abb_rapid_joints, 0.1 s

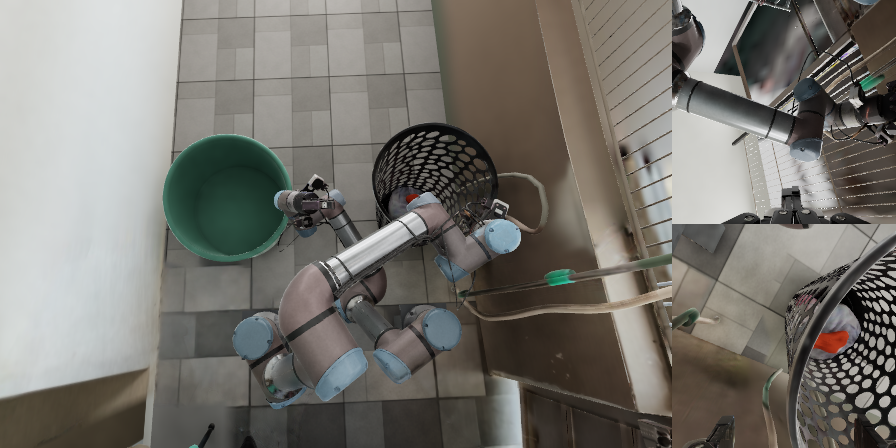R joints 30 -115 -80 -59 97 3, -280 404 617, -25 17 -95, -86 -49 14, 88. L joints -57 60 -85 -103 109 -30, -386 -31 623, 31 59 75, -24 81 -54, 0. Camera -41 -32 1731, -25 1 -97, 4 100 0
T_ROB_R: MoveAbsJ [30.1,-115.3,-80.0,-59.3,97.4,3.3], vmax, fine, tool0;
T_ROB_R: g_MoveTo 87.6;
T_ROB_L: MoveAbsJ [-57.1,60.0,-85.2,-103.2,108.8,-30.5], vmax, fine, tool0;
T_ROB_L: g_MoveTo 0.0;

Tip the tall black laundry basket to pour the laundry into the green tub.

T_ROB_R: MoveAbsJ [31.5,-117.4,-78.9,-57.6,96.6,1.4], vmax, fine, tool0;
T_ROB_L: MoveAbsJ [-58.4,63.0,-84.8,-103.1,108.2,-31.1], vmax, fine, tool0;
T_ROB_L: g_MoveTo 0.2;
